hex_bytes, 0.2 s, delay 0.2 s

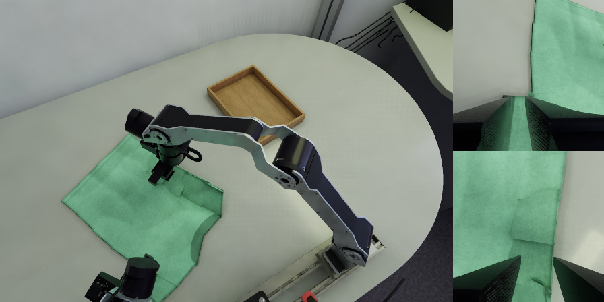R -151 667 330, -15 98 10, 48 -1 88, 38. L -234 693 51, -35 84 40, 50 -20 85, 17. Camera 733, 0 87 50, 100 0 0

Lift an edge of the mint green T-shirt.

8097FF7F87F980F7F58EF7F17FB8068087FF806D1B
